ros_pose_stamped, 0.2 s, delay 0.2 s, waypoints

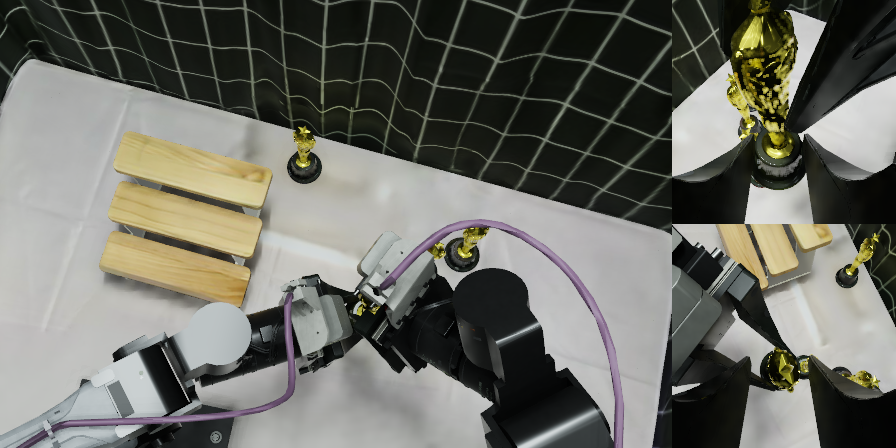R 176 -16 282, 35 79 -51, 91 -42 -1, 43. L 172 -12 205, 49 -85 -20, -87 -50 0, 36. Camera 55 -5 1057, 24 5 -97, 21 -98 0
right_pose: {position: {x: 0.1756, y: -0.0161, z: 0.2815}, orientation: {x: -0.733, y: -0.465, z: -0.415, w: 0.273}}
right_gripper: {position: 0.0432}
left_pose: {position: {x: 0.1719, y: -0.0125, z: 0.2048}, orientation: {x: 0.669, y: -0.388, z: 0.548, w: 0.318}}
left_gripper: {position: 0.0362}

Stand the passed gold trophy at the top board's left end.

right_pose: {position: {x: 0.1757, y: -0.0154, z: 0.2817}, orientation: {x: -0.732, y: -0.465, z: -0.415, w: 0.274}}
right_gripper: {position: 0.0438}
left_pose: {position: {x: 0.1709, y: -0.0107, z: 0.2076}, orientation: {x: 0.667, y: -0.383, z: 0.553, w: 0.320}}
left_gripper: {position: 0.0000}
